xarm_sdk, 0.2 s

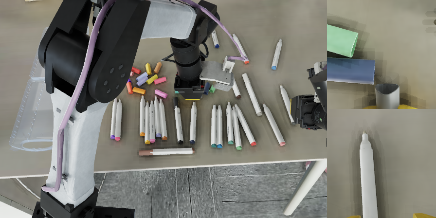R 282 -158 68, 71 4 -70, 9 -100 4, 30. L 338 91 13, -1 -17 -99, -100 6 0, 11. Camera -79 110 606, 52 8 -85, 8 -100 -4
right.set_servo_cartesian([281.9, -158.4, 67.6, 177.0, -45.1, 7.4])
right.set_gripper_position(268)
left.set_servo_cartesian([338.3, 91.1, 12.9, 179.7, -9.7, -93.3])
left.set_gripper_position(97)

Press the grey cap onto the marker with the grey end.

right.set_servo_cartesian([322.6, -142.5, 51.6, 179.8, -48.3, 8.6])
right.set_gripper_position(276)
left.set_servo_cartesian([337.9, 91.5, 64.1, 179.9, -9.7, -93.3])
left.set_gripper_position(0)
